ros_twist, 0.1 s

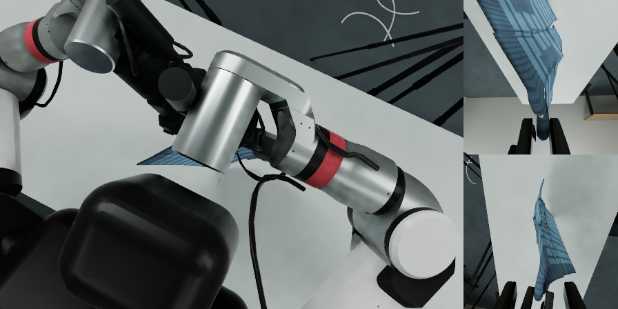R 318 15 473, 17 -7 -98, -98 -8 -16, 50. L 322 56 446, 0 -38 -93, 100 0 0, 11. Camera 156 -86 1131, 19 10 -98, 45 -89 0

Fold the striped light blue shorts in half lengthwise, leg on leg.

right_twist: {linear: {x: 0.019, y: -0.009, z: -0.094}, angular: {x: 0.00, y: 0.00, z: 0.00}}
right_gripper: {position: 0.050}
left_twist: {linear: {x: 0.000, y: 0.000, z: 0.000}, angular: {x: 0.00, y: 0.00, z: 0.00}}
left_gripper: {position: 0.000}
